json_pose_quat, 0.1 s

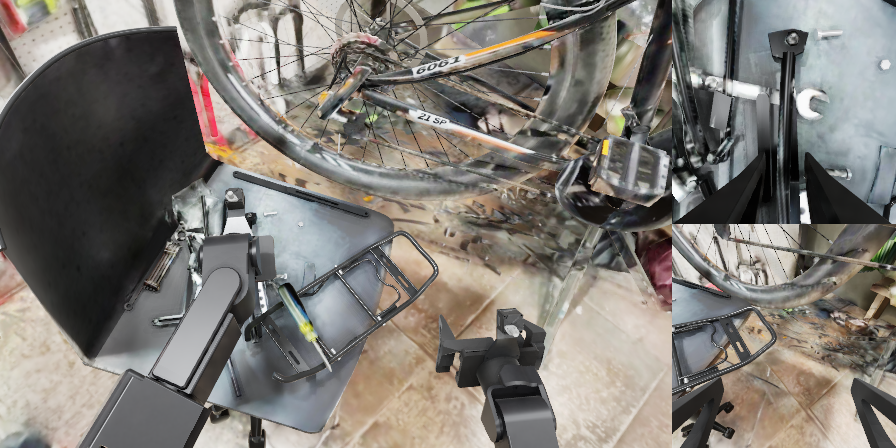R 444 -227 91, 93 1 -37, 1 -100 2, 99. L 586 109 41, 43 -7 -90, 1 -100 8, 30. Camera 156 42 826, 53 -9 -84, -8 -100 5
{"right": {"position": [0.444, -0.227, 0.091], "rotation": [0.004, 0.828, 0.010, 0.561], "gripper": 0.099}, "left": {"position": [0.586, 0.109, 0.041], "rotation": [0.036, 0.975, 0.013, 0.219], "gripper": 0.030}}

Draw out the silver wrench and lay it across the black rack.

{"left": {"position": [0.586, 0.113, 0.041], "rotation": [0.041, 0.974, 0.015, 0.224]}}
